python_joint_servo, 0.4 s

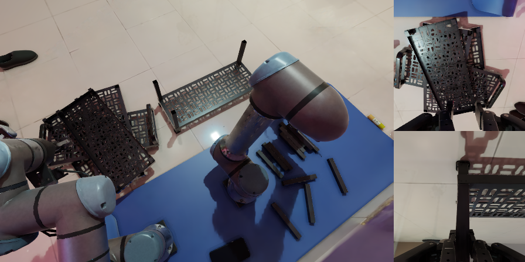R joints 6 -76 132 -156 -31 -76, 410 -634 159, 87 0 -49, 1 100 1, 21. L joints 71 -126 112 -102 -80 -15, 377 290 421, 45 2 -89, 1 100 3, 36. Camera -2 24 1003, 34 -20 -92, -51 -86 0
right.servo_j([0.103, -1.330, 2.301, -2.731, -0.536, -1.325])
right.gripper.move(0.021)
left.servo_j([1.241, -2.191, 1.962, -1.780, -1.403, -0.258])
left.gripper.move(0.036)

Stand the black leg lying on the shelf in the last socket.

right.servo_j([0.108, -1.311, 2.264, -2.695, -0.536, -1.345])
right.gripper.move(0.000)
